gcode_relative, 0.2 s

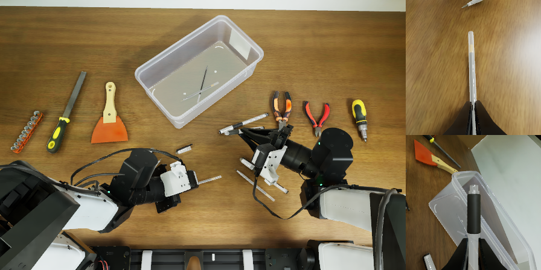R 275 -104 141, 50 85 -15, 62 -23 75, 10. L 181 26 13, 23 -73 -64, -96 -29 0, 3. Camera 39 -1 747, 36 -1 -93, 1 -100 1

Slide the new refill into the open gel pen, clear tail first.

T1 G91 G1 X0.0 Y0.0 Z0.0 A0.0 B0.0 C0.0 S0.0
T2 G91 G1 X0.3 Y-1.1 Z9.8 A-0.2 B-0.2 C0.0 S0.0
